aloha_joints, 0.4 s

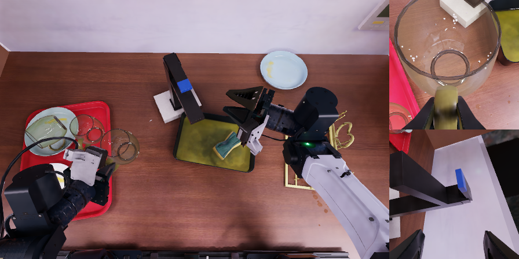R joints 1 91 51 29 -63 -84, 395 -82 258, 42 90 -10, 29 -3 96, 47. L joints 6 43 37 -39 18 17, 249 223 179, 69 -23 -68, -31 -95 0, 17. Camera 149 -1 707, 36 1 -93, 2 -100 0
[0.102, 0.759, 0.645, -0.685, 0.306, 0.289, 0.18, 0.019, 1.591, 0.898, 0.497, -1.095, -1.465, 0.49]

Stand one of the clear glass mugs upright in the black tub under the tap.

[-0.119, 0.848, 0.628, -0.521, 0.281, 0.224, 0.00, 0.066, 1.686, 1.102, 0.256, -1.153, -1.781, 0.48]
